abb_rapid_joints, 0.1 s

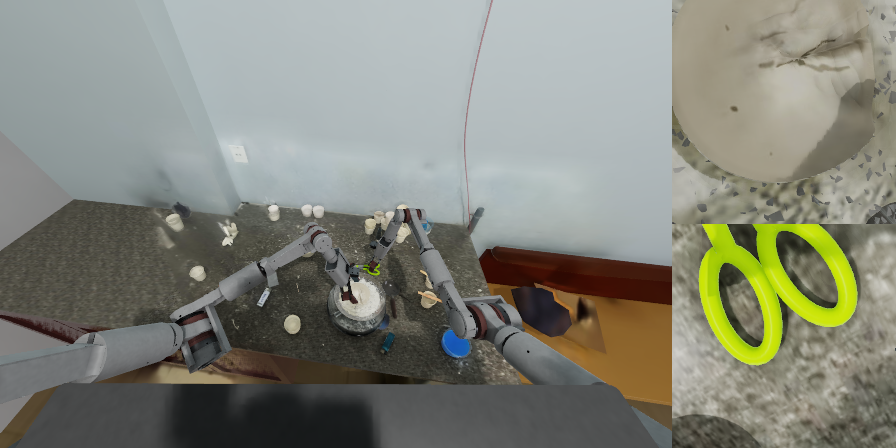R joints 141 -97 -91 -38 2 84 -47, 671 -172 44, 8 10 -99, 80 -60 0, 77. L joints -117 -99 147 -80 -37 82 37, 497 -72 129, -11 -44 -89, -99 13 6, 77. Torso joints 612. Base. Camera 115 1 878, 69 0 -73, 0 -100 0
T_ROB_R: MoveAbsJ [141.0,-96.8,-91.4,-38.0,2.1,84.3,-47.4], vmax, fine, tool0;
T_ROB_R: g_MoveTo 76.6;
T_ROB_L: MoveAbsJ [-117.1,-98.8,146.6,-79.7,-37.1,82.4,37.1], vmax, fine, tool0;
T_ROB_L: g_MoveTo 77.4;
Set_torso [611.8];
Set_base [0.0,0.0,0.0];

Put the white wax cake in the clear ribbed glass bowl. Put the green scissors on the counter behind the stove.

T_ROB_R: MoveAbsJ [140.0,-96.2,-91.4,-45.3,2.2,90.8,-47.4], vmax, fine, tool0;
T_ROB_R: g_MoveTo 77.9;
T_ROB_L: MoveAbsJ [-117.8,-97.6,146.0,-82.6,-38.1,84.7,36.3], vmax, fine, tool0;
T_ROB_L: g_MoveTo 78.2;
